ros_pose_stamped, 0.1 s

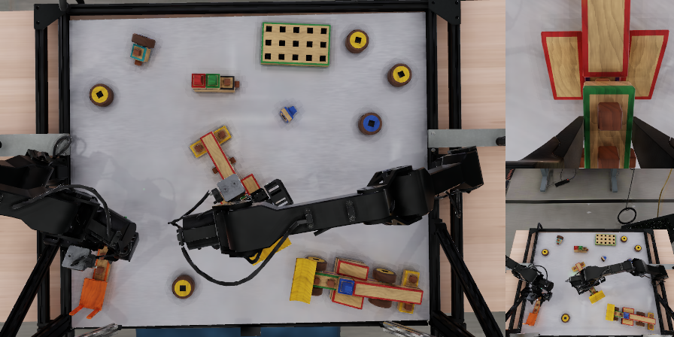R -86 1 82, 0 0 -100, 48 -87 0, 31. L -191 338 45, -68 15 -72, -21 -98 0, 51. Camera 0 -11 858, 0 0 -100, -1 -100 0
right_pose: {position: {x: -0.0863, y: 0.0012, z: 0.0819}, orientation: {x: -0.968, y: -0.250, z: -0.001, w: 0.000}}
right_gripper: {position: 0.0312}
left_pose: {position: {x: -0.1913, y: 0.3375, z: 0.0447}, orientation: {x: -0.921, y: 0.099, z: 0.375, w: 0.041}}
left_gripper: {position: 0.0511}

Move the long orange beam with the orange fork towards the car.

right_pose: {position: {x: -0.0855, y: 0.0023, z: 0.0671}, orientation: {x: -0.968, y: -0.249, z: 0.001, w: 0.001}}
right_gripper: {position: 0.0000}
left_pose: {position: {x: -0.1903, y: 0.3380, z: 0.0205}, orientation: {x: -0.921, y: 0.099, z: 0.374, w: 0.040}}
left_gripper: {position: 0.0516}
